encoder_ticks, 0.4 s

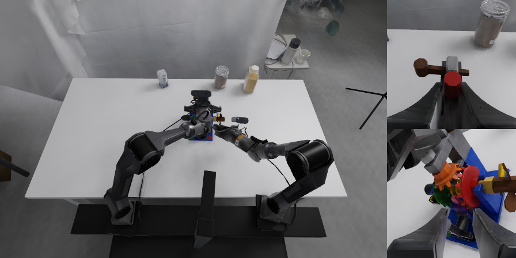R joints 40 95 -24 -20 -41 48, 331 -95 123, 72 57 -39, 29 -77 -57, 26. L joints -53 115 -87 71 45 -96, 434 -24 169, 86 -3 -51, -4 -100 1, 14. Camera -173 38 927, 52 -2 -85, -1 -100 2
2498,3126,1772,1825,1582,2590,26,1448,3357,1058,2856,2556,952,14

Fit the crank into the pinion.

2498,3126,1772,1825,1582,2590,27,1449,3366,1072,2870,2553,923,11
